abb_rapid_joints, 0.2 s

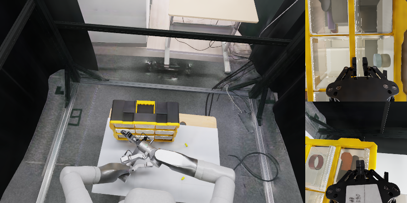R joints 58 21 -88 -100 -30 20 7, 430 197 284, 50 84 -20, 10 17 98, 0. L joints -45 35 113 -82 6 31 57, 466 78 100, 90 -43 1, 1 0 -100, 12. Camera 56 15 1346, 48 3 -87, 10 -99 2
T_ROB_R: MoveAbsJ [57.9,21.4,-87.8,-100.4,-29.7,20.3,7.1], vmax, fine, tool0;
T_ROB_R: g_MoveTo 0.0;
T_ROB_L: MoveAbsJ [-44.6,34.5,112.6,-81.5,5.7,31.2,56.9], vmax, fine, tool0;
T_ROB_L: g_MoveTo 12.1;

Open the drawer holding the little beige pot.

T_ROB_L: MoveAbsJ [-42.3,36.2,113.6,-85.9,6.5,34.9,59.4], vmax, fine, tool0;
T_ROB_L: g_MoveTo 0.0;
